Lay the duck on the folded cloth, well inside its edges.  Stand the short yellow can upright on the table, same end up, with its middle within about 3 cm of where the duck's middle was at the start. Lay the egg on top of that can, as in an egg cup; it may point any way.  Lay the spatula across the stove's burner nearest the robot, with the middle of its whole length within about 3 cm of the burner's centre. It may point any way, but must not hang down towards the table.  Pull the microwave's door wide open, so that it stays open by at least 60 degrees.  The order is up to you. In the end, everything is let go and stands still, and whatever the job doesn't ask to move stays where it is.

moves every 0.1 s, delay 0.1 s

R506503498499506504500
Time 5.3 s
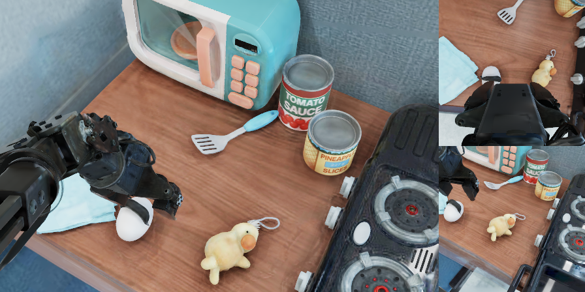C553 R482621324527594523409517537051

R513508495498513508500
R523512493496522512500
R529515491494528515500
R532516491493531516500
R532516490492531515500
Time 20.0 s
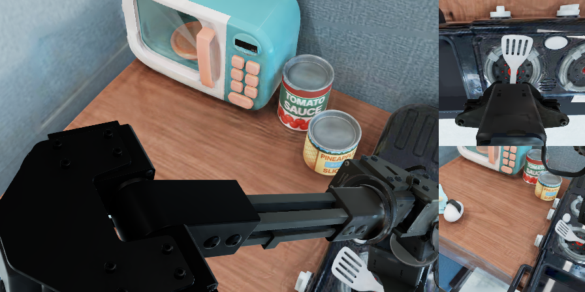C553 R546629300515599493451501413027

R494475517502506501500
R491472536505512500500
R484484552505513502500
R478494563505512503500
R476497565505512503500
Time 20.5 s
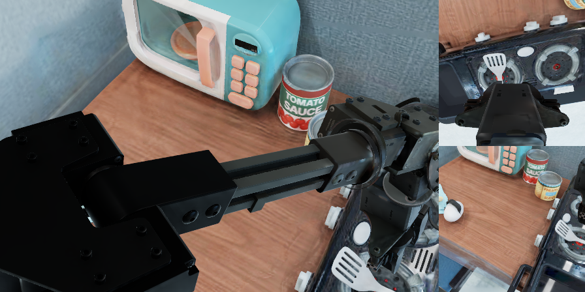C553 R542620313512599494434504425027

R475502564504512504500
R476503564504513504500
R476505563503513505500
R480511550503511504500
R484517537503509504500
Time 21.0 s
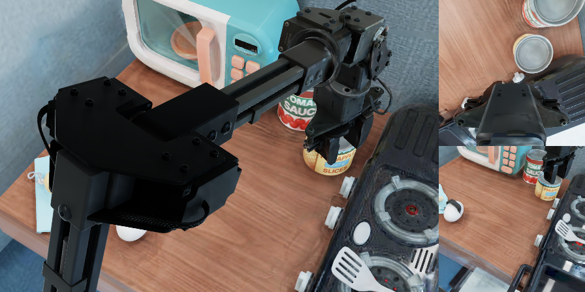C553 R532622343505600499416504446027

R491511519502504503500
R496503508
R497498504
R497497504
R497497504
R497497504
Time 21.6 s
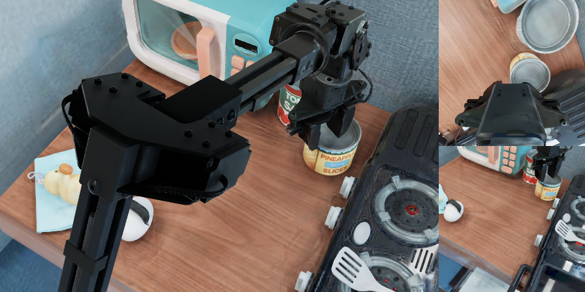C553 R530626349502600500413502451027

R498498503
R498499502
R499499502
hold
hold
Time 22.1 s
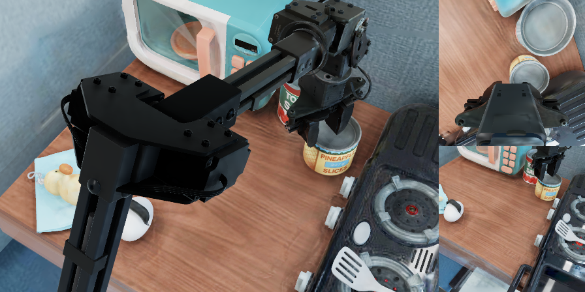C553 R530625350502600501413502451027

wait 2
R499508500
R498516501
R497516501
R497516499
R499513498
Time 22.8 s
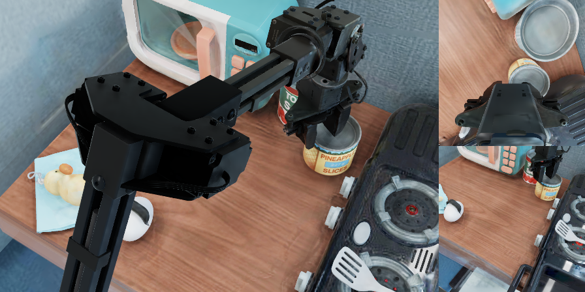C553 R530629352503600502413503450027

R499511498
R499508498
R499505498
R499503499
R499503498
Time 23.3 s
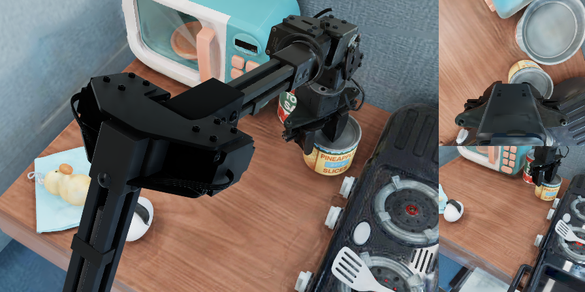C553 R529631352503600502413503450027

R499503499
R499503498
R499502499
R500502499
hold
R499501499500499500472
R500501499500499500472
R499501499499500500487
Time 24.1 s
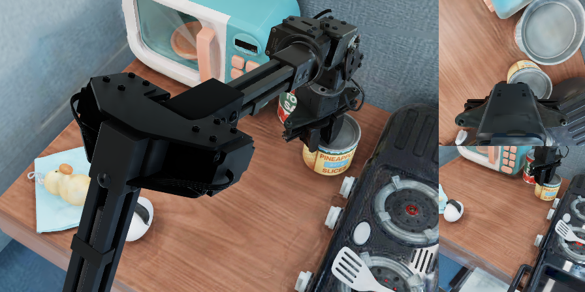C553 R530631352503600503413504450010

R500501498499500500494
R500501499499499500494
R500501499499499500494
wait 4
R500489500
R500478500
R495465496500503500494
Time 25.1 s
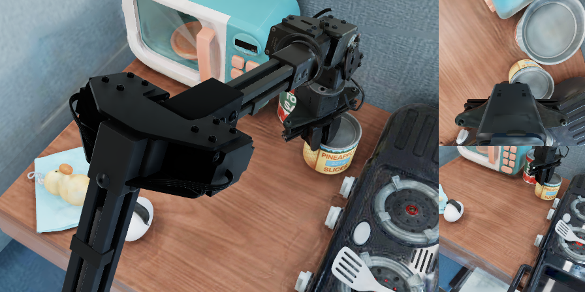C553 R529631351502600501413502450007

R492454494502506499494
R478467480503516498494
R465486466503525498494
R458499458501526499494
R458501459502526498494
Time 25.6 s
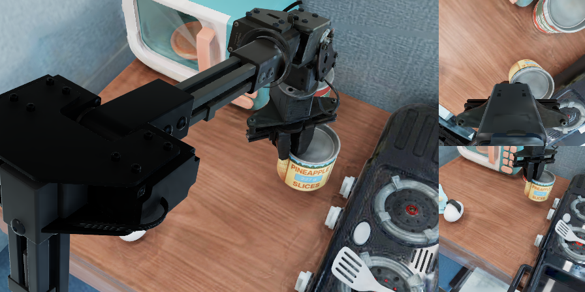C553 R517622339499600498403499476007

R460502461502525498494
R461503462502524498494
R475509476502516498494
R488514488502507498494
R498511497502503498494
